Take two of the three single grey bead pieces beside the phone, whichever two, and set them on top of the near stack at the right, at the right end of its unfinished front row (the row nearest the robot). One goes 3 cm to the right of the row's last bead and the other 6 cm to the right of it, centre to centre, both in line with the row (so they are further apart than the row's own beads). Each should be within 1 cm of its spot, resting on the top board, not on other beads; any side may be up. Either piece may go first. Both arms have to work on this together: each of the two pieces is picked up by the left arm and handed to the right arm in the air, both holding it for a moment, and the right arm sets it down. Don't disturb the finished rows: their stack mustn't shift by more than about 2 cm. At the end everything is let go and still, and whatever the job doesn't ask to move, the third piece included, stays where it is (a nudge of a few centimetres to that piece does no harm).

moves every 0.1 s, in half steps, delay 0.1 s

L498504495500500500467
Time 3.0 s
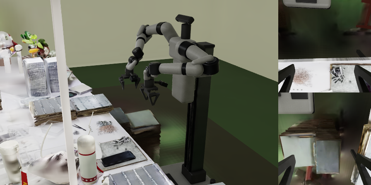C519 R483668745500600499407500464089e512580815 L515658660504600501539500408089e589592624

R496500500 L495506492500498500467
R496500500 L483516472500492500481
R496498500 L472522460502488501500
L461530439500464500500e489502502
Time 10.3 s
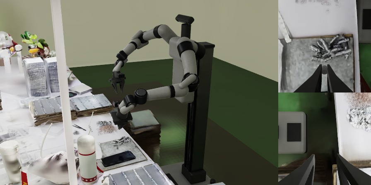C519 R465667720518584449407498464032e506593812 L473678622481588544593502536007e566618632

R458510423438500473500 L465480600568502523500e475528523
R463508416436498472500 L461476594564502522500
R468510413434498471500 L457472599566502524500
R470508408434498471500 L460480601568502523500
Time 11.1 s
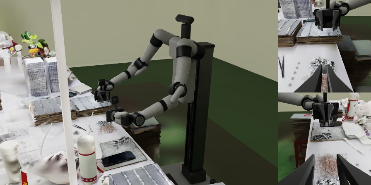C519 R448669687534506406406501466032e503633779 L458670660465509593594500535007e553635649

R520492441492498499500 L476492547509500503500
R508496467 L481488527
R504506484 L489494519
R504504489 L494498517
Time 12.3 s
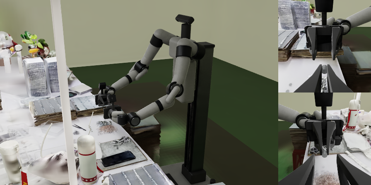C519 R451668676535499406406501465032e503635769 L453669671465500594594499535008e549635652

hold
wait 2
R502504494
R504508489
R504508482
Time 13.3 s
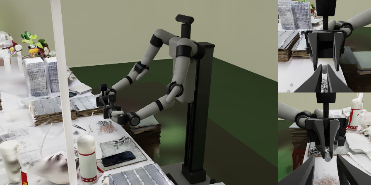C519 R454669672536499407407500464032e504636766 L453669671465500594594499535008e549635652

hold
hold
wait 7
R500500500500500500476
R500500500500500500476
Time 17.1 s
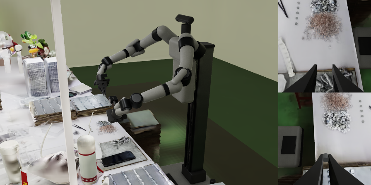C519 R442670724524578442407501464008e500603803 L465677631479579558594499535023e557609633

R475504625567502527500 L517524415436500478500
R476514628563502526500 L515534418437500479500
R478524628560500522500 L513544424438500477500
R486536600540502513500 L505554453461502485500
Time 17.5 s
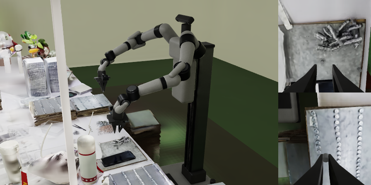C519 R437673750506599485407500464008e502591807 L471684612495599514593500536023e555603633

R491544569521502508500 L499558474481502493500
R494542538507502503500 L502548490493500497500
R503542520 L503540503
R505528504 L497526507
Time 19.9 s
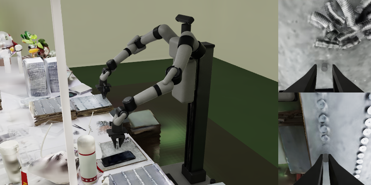C519 R436692761501600500406501465008e502598805 L471702607500600500594500535023e546611641

hold
hold
hold
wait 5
R503502499500500500525 L500502500500500500484
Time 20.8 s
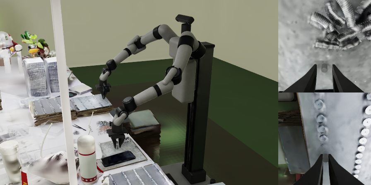C519 R435692761501600499406501465008e502598805 L471702607500600500594500535023e546611641

R503500499500500500525 L500500500500500500484
R499496502500500500514 L500500500500500500494
R497494503
R497496501
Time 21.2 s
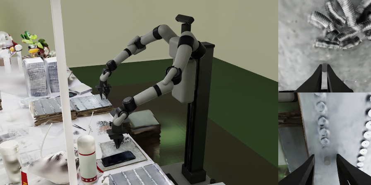C519 R436693761501600499406501465031e502598805 L471702607500600500594500535007e546611641

R498496499
R498496499
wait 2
R500492500 L500492500
R500482500 L500486500
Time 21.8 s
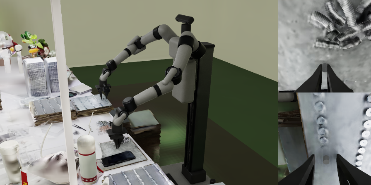C519 R436692761501600499406500465031e502598805 L471702607500600500594500535007e546610641

R502460490 L498460506502500501500
R504444478499500497500 L500438504504498501500
R507438434476502491500 L489414524526498510500
R512442400455502483500 L483408545545498517500
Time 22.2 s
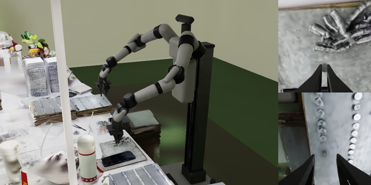C519 R436684756502600496407501464031e502595806 L470695612498600506594500535007e550608638

R514458388442500478500 L487426557556500521500
R520476388435500474500 L488442566562500523500
R526492390434500471500 L494464574563500519500
R528496391434500471500 L495476581563502519500
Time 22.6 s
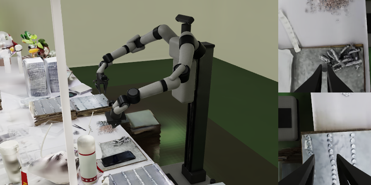C519 R438674734516588455406499465031e501599804 L465679625481587546593502536007e555607634

R528496385432500470500 L488476585564502522500
R527496382432500470500 L482478587567502521500
R529498383432498470500 L483484592567502521500
R531496381431498472500 L481484596566502523500
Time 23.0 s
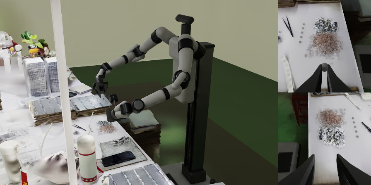C519 R442671711530552420406500465031e500616796 L461672641469553579593501536007e555617637

R533494376433500473500 L478486599564502522500
R537494371433498473500 L475486602564502522500
R536494387456498481500 L476490593546504515500
R534494402476500489500 L478496582527504508500
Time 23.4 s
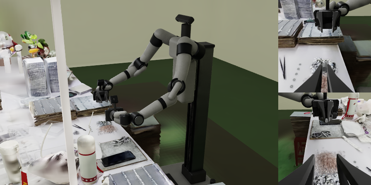C519 R447670688535508407406500465031e502632777 L456669660464509593593500536007e550629646

R519490437490500498500 L485494552509502503500
R510498463 L489494530
R502504484 L494498515
R502504488 L497502507
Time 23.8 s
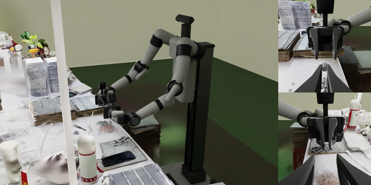C519 R451668676536499407407500464031e503635769 L453668670465501594594501535007e548633651

R501502492 L500502506
R501500496 L502502505
hold
hold
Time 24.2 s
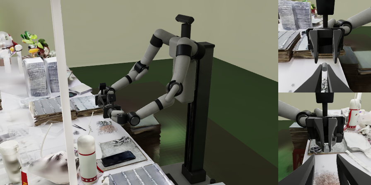C519 R451668675536499407407500464031e503635768 L453668671465501594594500535007e549633651

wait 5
R502500494
R502500488
R504500484
R505498481
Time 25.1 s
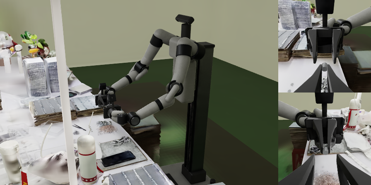C519 R452668674535500406406500465031e503635768 L453668671465501594594500535007e549633651

R504498484
R504500489
R502500494
hold
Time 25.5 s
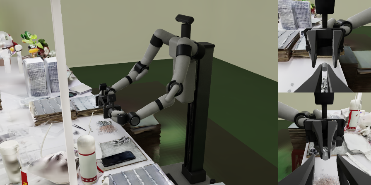C519 R452668672535499406406500465031e503636766 L453668671465501594594500535007e549633651

hold
hold
hold
R499500497
R500500496
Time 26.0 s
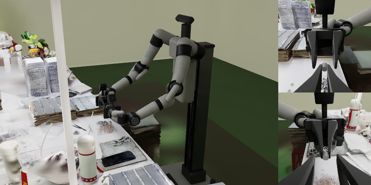C519 R453668672535499406406500465031e503636766 L453669671465501594594500535007e549633651

R500498496
hold
hold
hold
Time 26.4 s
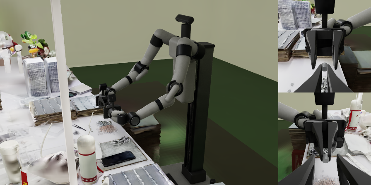C519 R453668671536499407407500464031e503636766 L453669671465501594594500535007e549633651

R499502502501500498476
R499502502501500498476
R499500502500500500489
hold
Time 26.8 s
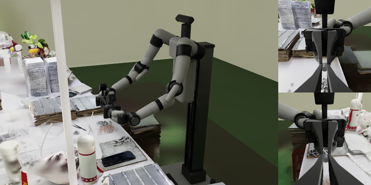C519 R453668671536499407407500464008e503636766 L453669671465501594594500535007e549633651

hold
hold
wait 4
L500500500502500501517
L500500500502500501517
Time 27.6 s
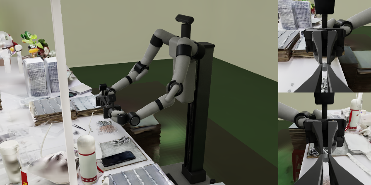C519 R453668671536499407407500464008e503636766 L453668671465501594594500535010e549633651

L500500500499500502511
hold
hold
hold
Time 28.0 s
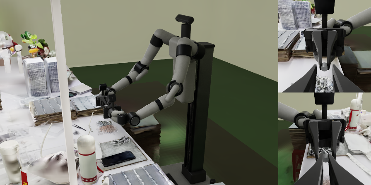C519 R453668671536499407407500464008e503635766 L453669671465501594594500535023e549633651

hold
R498500506 L501498498
R495498513 L501498496
R489498534 L503500493
R482494553 L502500488
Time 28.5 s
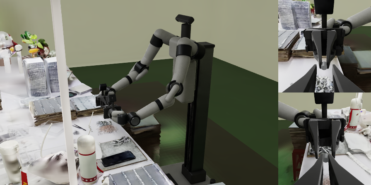C519 R452668673536500407407500464008e503635768 L453669671465501594594500535023e549633651

R472496588517502506500 L504500482
R468498614532502512500 L506496483
R464504630551502519500 L510492478494500498500
R464506630562502523500 L517490472489500496500
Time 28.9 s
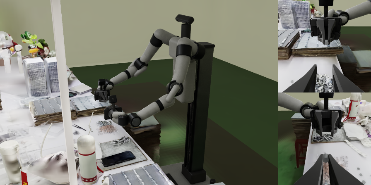C519 R448668690535516408407500464008e502630782 L455669669465501594594500535023e550633650

R470502626565500526500 L527492463479498492500
R470502626565500526500 L531494462472498490500e551452438
R472508628566502524500 L535494462468498488500e549440437
R472510628566502524500 L532488459466498487500
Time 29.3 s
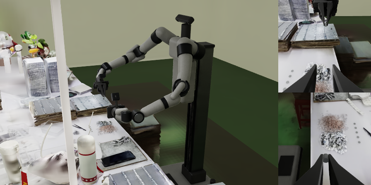C519 R442669715529560426407501464008e500612800 L461669664467516593594499534023e558628641

R473510624563500526500 L525478462471498491500
R474508622563500526500 L522482470475498493500
R476514621563502526500 L520492480481498493500
R476516621563500526500 L518496481483498494500
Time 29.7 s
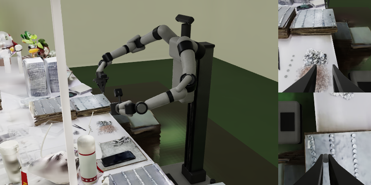C519 R437672740516591462407501465008e502597807 L466666658467534588594500535023e565618633

R478526618554500520500 L513494483486498497500
R479536614545500517500 L507492486490500498500
R491546582527502508500 L506494489494500498500
R497550554512502502500 L507496492
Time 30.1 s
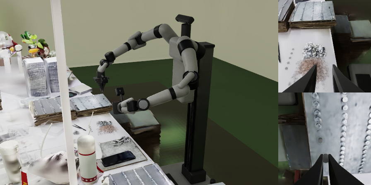C519 R433678762502600496407500464008e503592808 L468665656468541585594500535023e568614631

R499542525 L507496494
R504536508 L504496495
R503524493 L503496499
R503516493 L503496499
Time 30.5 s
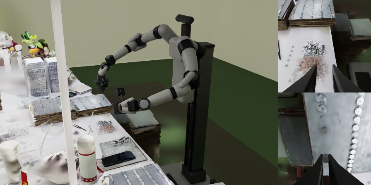C519 R432685769501600500406501466008e503594808 L469665654468542585594500535023e568613630

R501510496 L503496499
R500506500 L503496499
R500504500 L502496501
R501504498 L502496501
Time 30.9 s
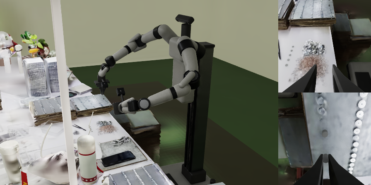C519 R433686768501600500406501465008e503595808 L469665654468542585594500535023e569613630

R501504498
R501504498
R501504498
hold
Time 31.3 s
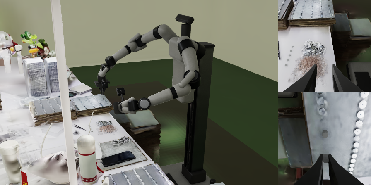C519 R433687768501600500406501465008e503595808 L470665654468542585594500535023e569613630

hold
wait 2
R498508499
R498516499
R500524500
